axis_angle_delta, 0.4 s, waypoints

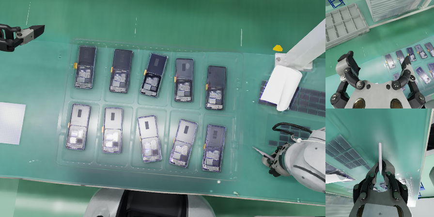R 276 -288 11, 0 0 -100, -93 38 0, 7. L 458 349 285, 80 -20 -56, -26 -97 -3, 121. Camera 234 11 847, 15 3 -99, 17 -98 0

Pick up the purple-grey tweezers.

right position: 0.0 0.2 0.6; rotation: 0.77 -0.10 0.63 3.1; gripper: 0.0
left gripper: 8.1
